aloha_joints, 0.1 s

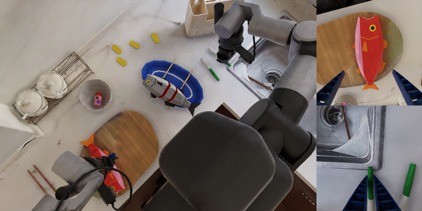R joints -22 -83 39 -86 -84 77 93, 231 -479 189, -26 -2 -97, -8 100 0, 11. L joints -88 78 -90 -135 -97 -67 23, 264 201 298, 0 0 -100, 19 98 0, 99. Camera 141 30 1240, 15 -15 -98, -70 -71 0
[-1.528, 1.366, -1.564, -2.357, -1.691, -1.178, 0.396, 0.98, -0.381, -1.451, 0.677, -1.498, -1.469, 1.352, 1.630, 0.11]

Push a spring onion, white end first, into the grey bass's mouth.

[-1.528, 1.366, -1.564, -2.357, -1.691, -1.178, 0.396, 0.98, -0.373, -1.553, 0.638, -1.585, -1.543, 1.388, 1.651, 0.04]
